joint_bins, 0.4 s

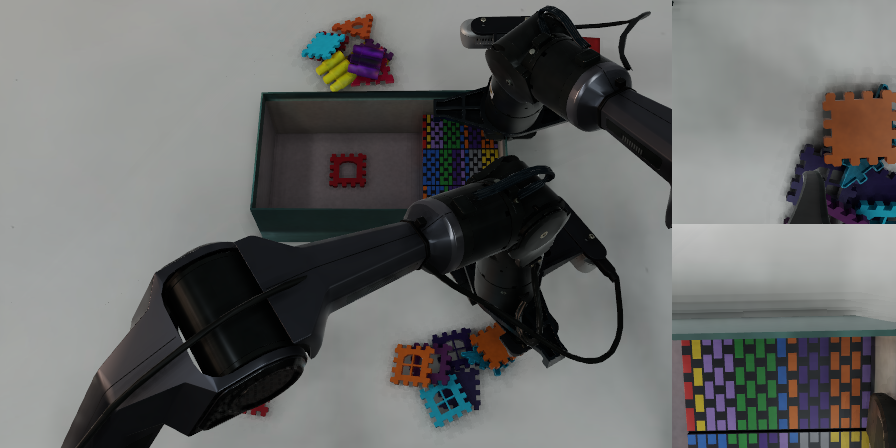R joints 30 130 -101 -13 54 37, 448 -91 77, 23 0 -97, -1 -100 0, 2. L joints -57 129 -99 -6 66 4, 217 -74 81, -11 -4 -99, -85 -52 12, 61. Camera -12 24 856, 40 9 -91, 3 -100 -8

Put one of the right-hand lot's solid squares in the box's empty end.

128 128 128 128 128 128 0 128 128 128 128 128 128 159
